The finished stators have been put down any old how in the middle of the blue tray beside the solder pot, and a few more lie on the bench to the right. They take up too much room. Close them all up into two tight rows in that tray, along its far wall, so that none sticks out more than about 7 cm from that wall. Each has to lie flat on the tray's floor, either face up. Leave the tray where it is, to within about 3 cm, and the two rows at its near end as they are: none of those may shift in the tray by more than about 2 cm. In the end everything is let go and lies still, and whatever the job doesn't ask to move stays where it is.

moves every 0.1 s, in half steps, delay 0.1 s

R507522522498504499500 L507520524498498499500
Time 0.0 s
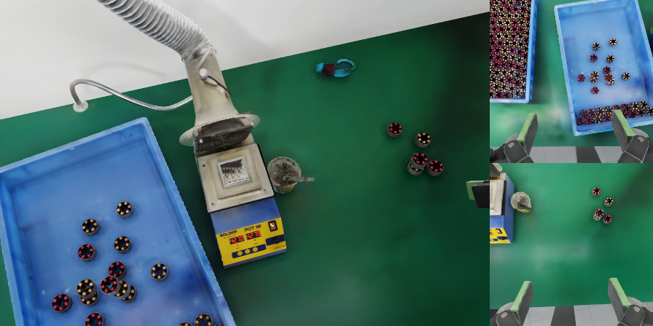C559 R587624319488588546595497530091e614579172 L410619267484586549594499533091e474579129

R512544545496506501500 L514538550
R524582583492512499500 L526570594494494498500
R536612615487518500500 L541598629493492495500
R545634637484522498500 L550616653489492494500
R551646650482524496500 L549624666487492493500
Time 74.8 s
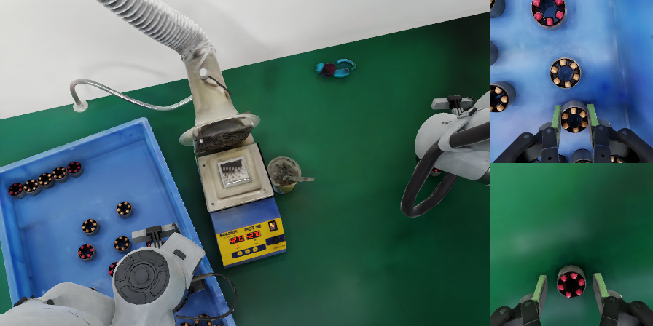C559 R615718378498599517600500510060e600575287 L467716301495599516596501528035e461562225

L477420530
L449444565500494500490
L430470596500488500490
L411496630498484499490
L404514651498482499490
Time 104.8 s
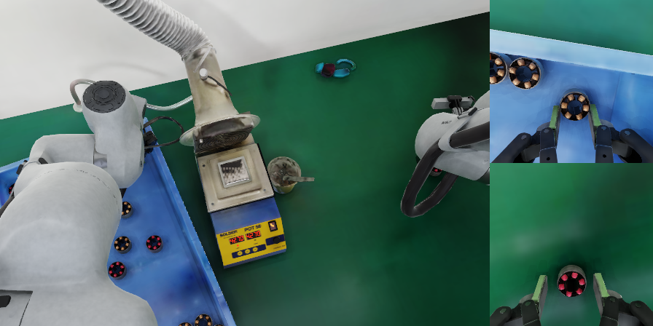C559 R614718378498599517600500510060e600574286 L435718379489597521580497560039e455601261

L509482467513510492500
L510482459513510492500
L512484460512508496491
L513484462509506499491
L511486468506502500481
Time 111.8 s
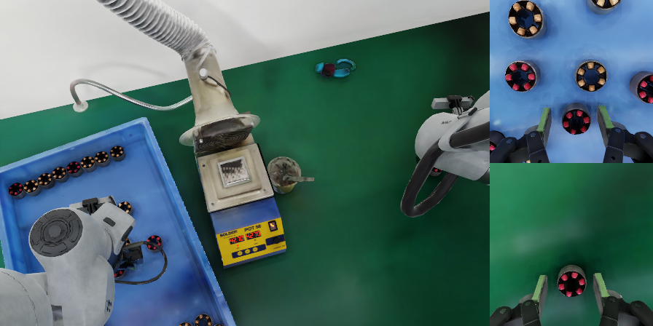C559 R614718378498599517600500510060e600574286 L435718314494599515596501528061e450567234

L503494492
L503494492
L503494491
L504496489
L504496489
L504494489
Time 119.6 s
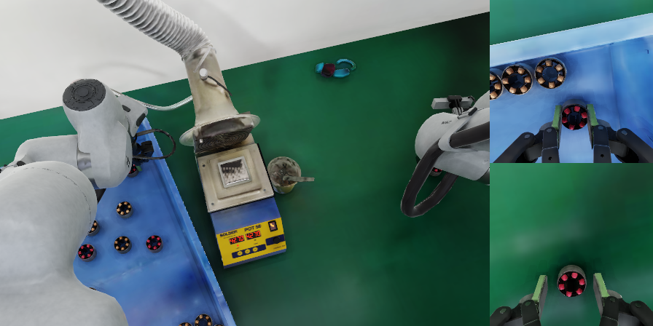C559 R615718378498599517600500510060e600574286 L434717374496599517595499530034e449598260

L499500497499500502514
L499490496500502500512
L504488482504504499512
L507484469509504499507
L510486453513504500500
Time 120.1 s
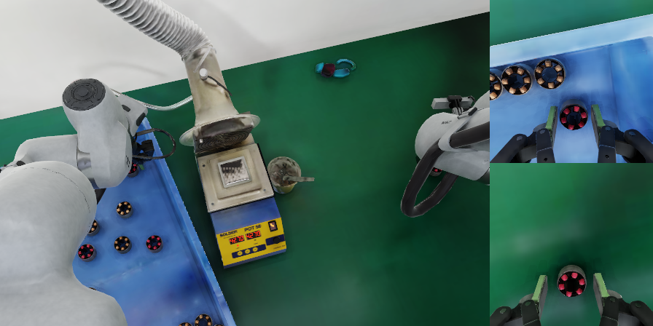C559 R615718378498599517600500510060e600574286 L434717375496598517595499530046e449598259

L514486437515504501500
L514488431512504502494
L515488429511504504494
L506488441509522503473
L498488451509540503479
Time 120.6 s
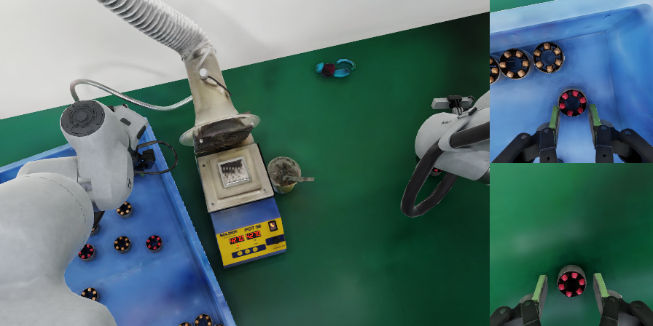C559 R615718378498599517600500510060e600574286 L436717370496597525596496529039e449593257

L493490478508538503479
L485492501506526502485
L488492521505514504494
L497494539506510502500
L503496552506508502500
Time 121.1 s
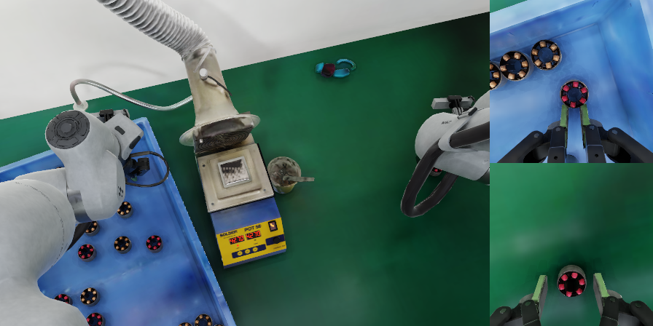C559 R615718378498599517600500510060e600574286 L435716369500596529599495515018e445591255

L503504556504508501500
L494510557503502499500
L487512559503496499500
L482512557503490497500
L479514554504484495500
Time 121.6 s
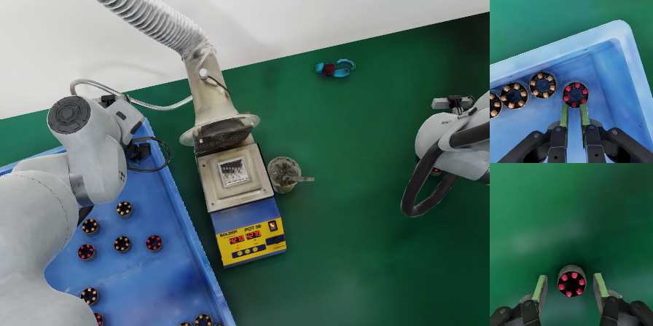C559 R615718378498599517600500510060e600574286 L435714378501595532599494515018e444595258

L487514538501488496500
L492516523501492498500
L496518511
L499518504
L498518499
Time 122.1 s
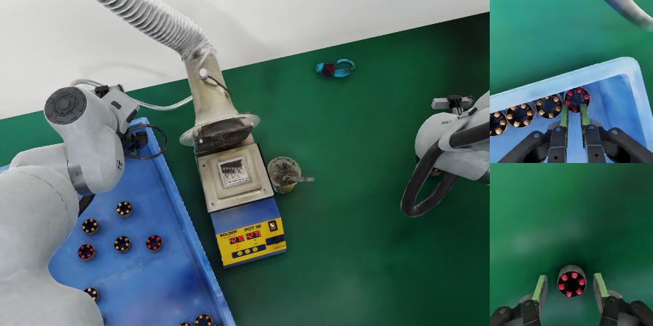C559 R615718378498599517600500510060e600574286 L433714384501594534598492520018e443599260

L499518497
L499518497
L499518497
L504508478
L506496460
L520478420
L532460380
L553456332493498502537
L570458298488496504537
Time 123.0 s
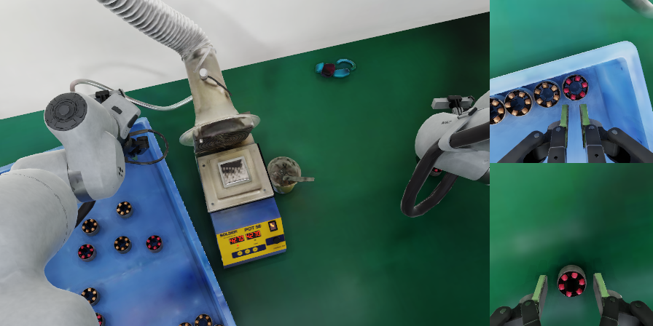C559 R615718378498599517600500510060e600574286 L435712377502594533598491520020e445593256

L578466275481492506534
L577474266478490509525
L564478285477490511516
L551480308481492510506
L530492349486494510500
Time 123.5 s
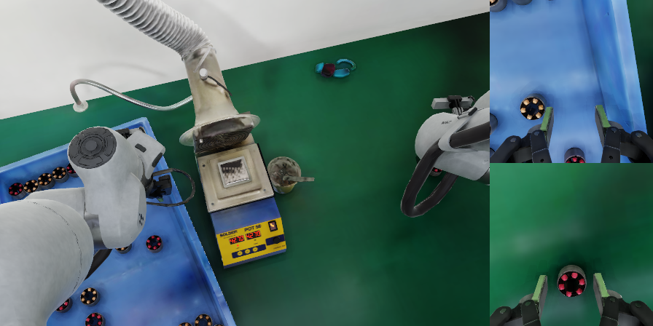C559 R615718378498599517600500510060e600574286 L451710345498598520597496525055e454576244

L515504380491496507500
L504520412495498507500
L498532434
L496538452
L496542463
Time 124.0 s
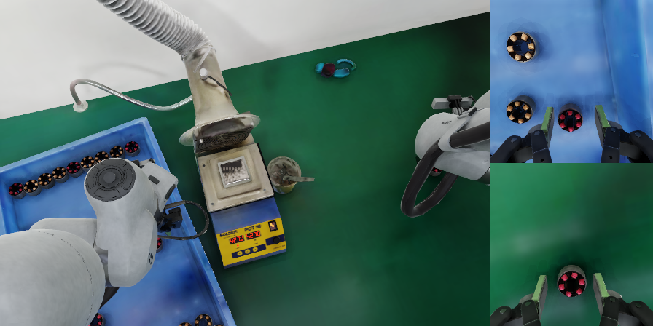C559 R615718378498599517600500510060e600574286 L454714331497599515596499527054e457571238

L495528479
L493512489
L493500495
L494496498
L494496498
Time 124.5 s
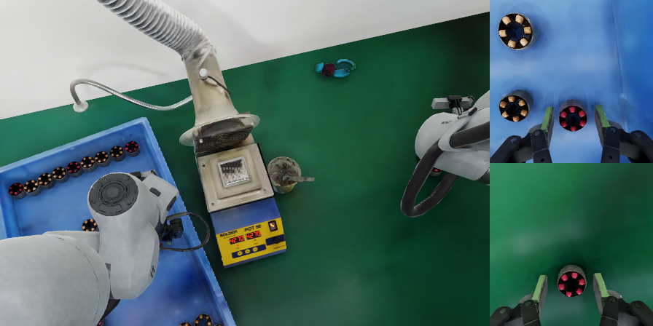C559 R615718378498599517600500510060e600574286 L454718328496599515596499528054e457572239

L494496498
L495496496
L495496496
L496496494
L496498494
L496498492
L496498492
L496498492
L496498492
L496498492
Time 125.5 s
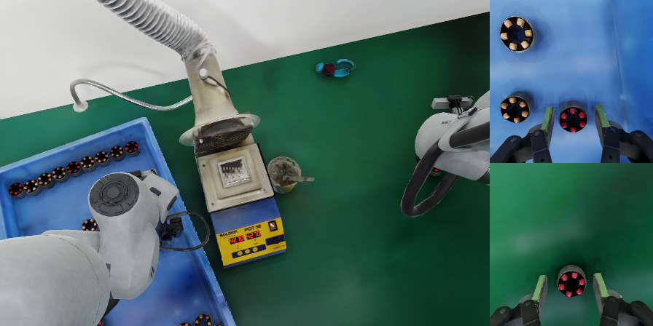C559 R615718378498599517600500510060e600574286 L454717329496599515596500527054e458572239

L496498492
L498498493
L498496493
L499496496
L499494496
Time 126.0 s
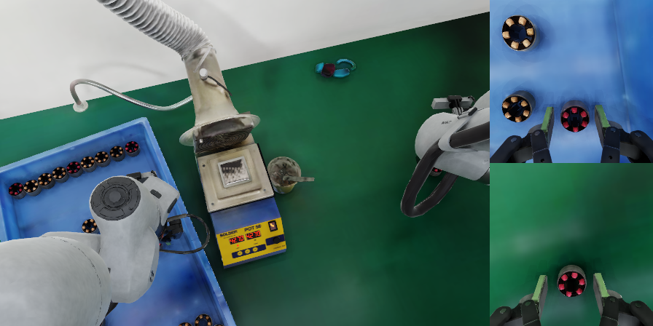C559 R615718378498599517600500510060e600574286 L453718328495599516596501527054e458572239

L499494496
L499494496
L499494496
L499494496
L499494497
L501494498
L501494498
L501496498
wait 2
L501498498500500500460
L501498498500500500460
L501498498500500500460
